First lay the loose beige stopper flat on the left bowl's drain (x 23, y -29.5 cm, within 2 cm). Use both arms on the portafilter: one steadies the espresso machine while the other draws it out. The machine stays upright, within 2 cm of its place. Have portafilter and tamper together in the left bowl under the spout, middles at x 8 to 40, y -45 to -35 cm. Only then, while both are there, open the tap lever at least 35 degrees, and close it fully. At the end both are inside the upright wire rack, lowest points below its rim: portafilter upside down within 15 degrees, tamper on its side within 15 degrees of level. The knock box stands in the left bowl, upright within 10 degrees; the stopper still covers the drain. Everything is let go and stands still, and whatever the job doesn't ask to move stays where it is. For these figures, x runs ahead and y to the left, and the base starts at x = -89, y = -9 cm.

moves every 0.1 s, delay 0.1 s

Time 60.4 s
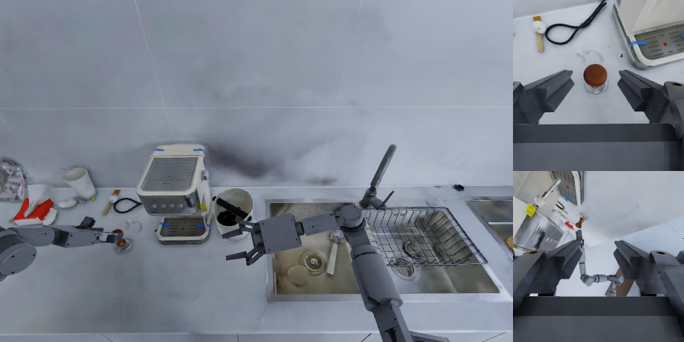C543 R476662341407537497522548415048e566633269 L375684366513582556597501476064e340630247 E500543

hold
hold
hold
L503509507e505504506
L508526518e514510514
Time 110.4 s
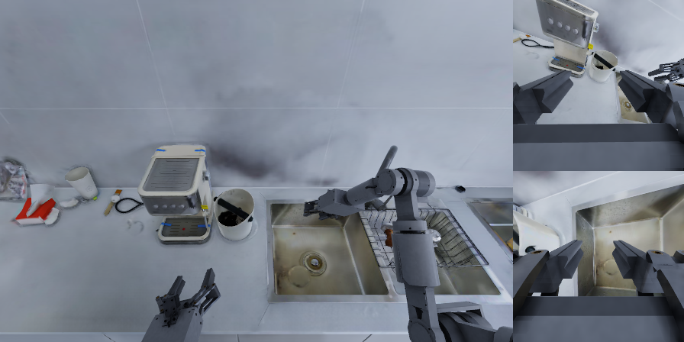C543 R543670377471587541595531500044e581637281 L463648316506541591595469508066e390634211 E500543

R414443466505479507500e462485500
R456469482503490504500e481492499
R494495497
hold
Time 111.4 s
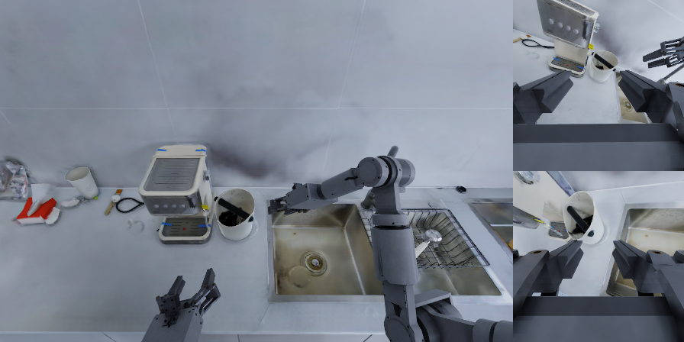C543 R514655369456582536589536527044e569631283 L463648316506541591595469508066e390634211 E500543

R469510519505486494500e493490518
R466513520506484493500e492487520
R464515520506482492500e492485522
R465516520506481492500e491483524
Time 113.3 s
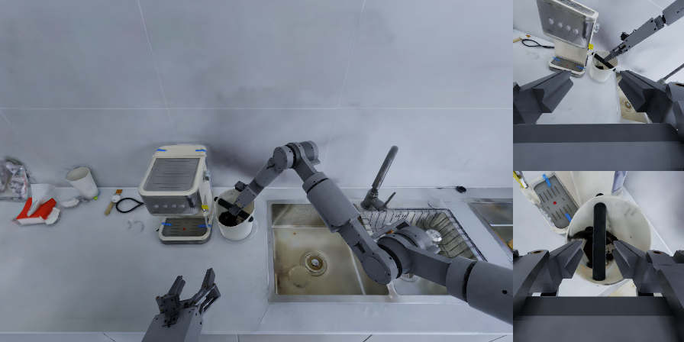C543 R481675389463588528555497583044e560613306 L463648316506541591595469508066e390634211 E500543

R489523511501498499500e496487510
R491520509501498500500e497489509
R495513505e498493506
R498504503e499496503
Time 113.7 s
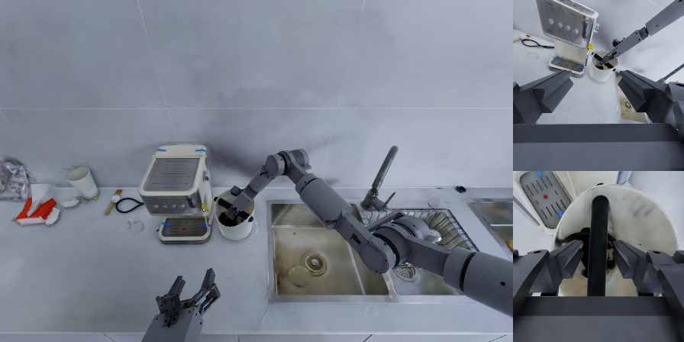C543 R477684392463588528553495585044e559609309 L463648316506541591595469508066e390634211 E500543

hold
hold
hold
hold
R500500500500500500460
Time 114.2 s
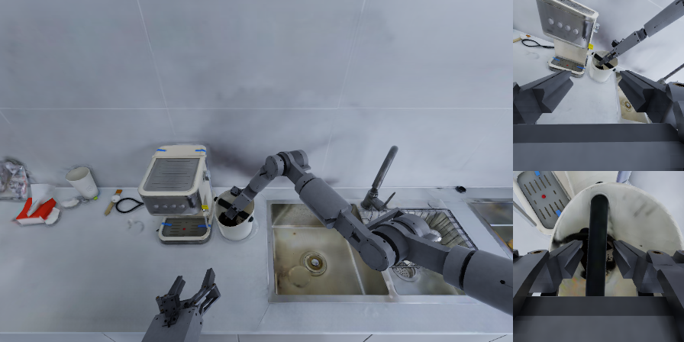C543 R476684393463588528553495585044e559609310 L463648316506541591595469508066e390634211 E500543

R500500500500500500460
R500500500500500500467
R500500500500500500475
R500500500500500500475
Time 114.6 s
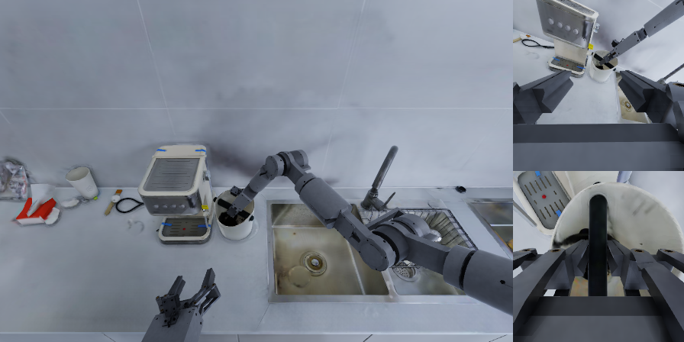C543 R476684393462588528552495585025e559609310 L463648316506541591595469508066e390634211 E500543

R500500500500500500475
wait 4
R509496506500501500490e503501502
R534486521500505500490e513505505
R563475537501511499490e525510509
R585468544501514498490e533512511
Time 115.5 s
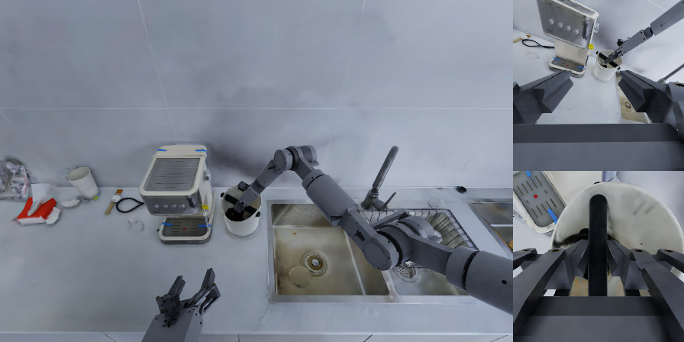C543 R487681399464589530557495582025e563610311 L463648316506541591595469508066e390634211 E500543

R593467538501514498490e534511510
R584471527502513499490e531511506
R555482514501508499490e520507503
R521494505500503499490e507502502
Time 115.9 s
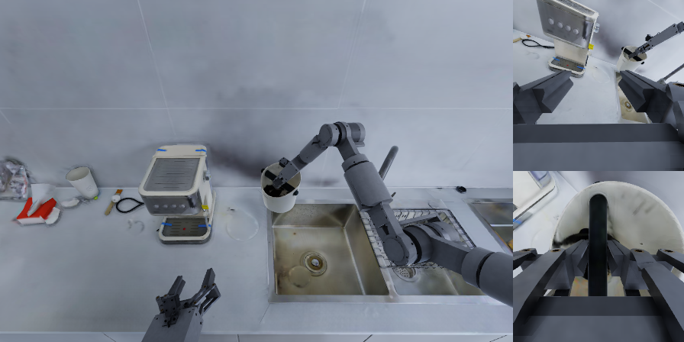C543 R520668413472588538571492570025e575615315 L463648316506541591595469508066e390634211 E500543

R503499501
hold
hold
hold
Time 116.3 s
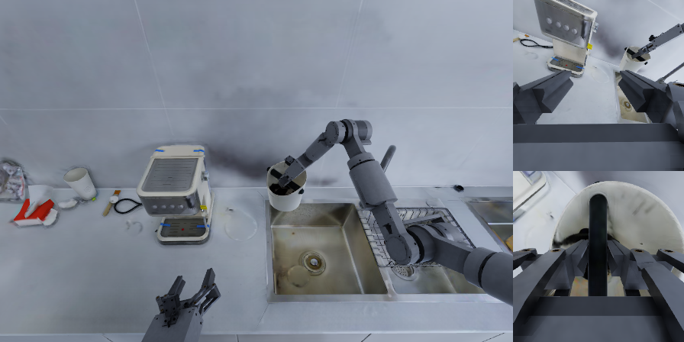C543 R525667414474589538573492568025e578616315 L463648316506541591595469508066e390634211 E500543

R505507496e505506496
R518523485499497501490e520521486
R533542469498493502490e537536473
R542550455499491501490e548543461
R541549446499491500490e550540455
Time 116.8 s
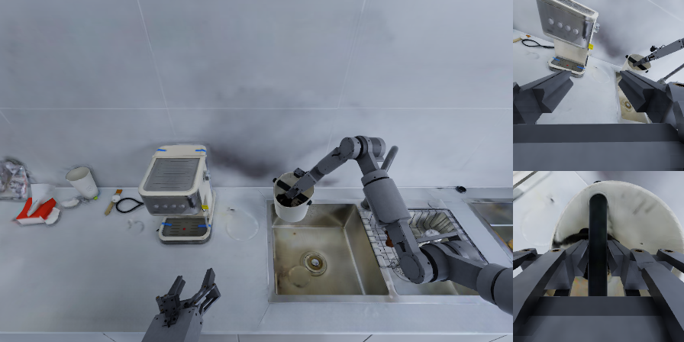C543 R534678405469588535568494573025e587625307 L463648316506541591595469508066e390634211 E500543

R534539448498491500490e543529458
R521523465499494500490e528516472
R508509486e511506488
R502502498
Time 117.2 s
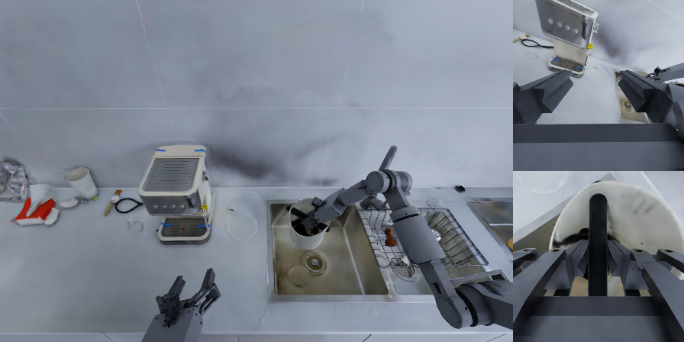C543 R546692388466589531560495580025e603636293 L463648316506541591595469508066e390634211 E500543

hold
hold
hold
R498505504500501501490e498499501
R494521513499507501490e492499502
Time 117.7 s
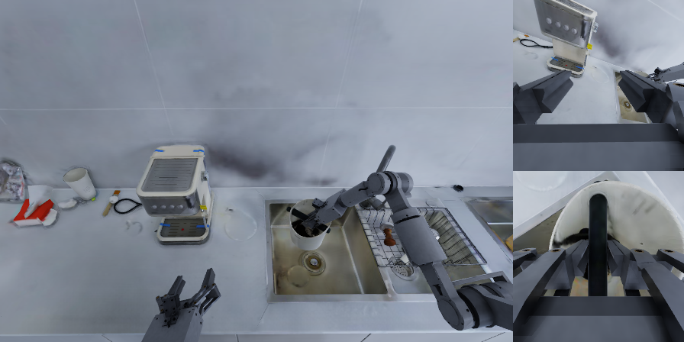C543 R546693388466589531560495580025e603637293 L463648316506541591595469508066e390634211 E500543

R491539521499513501490e486498503
R488550523500514500490e482497503
R488552518501513500490e481497503
R489543511501510500490e484497502
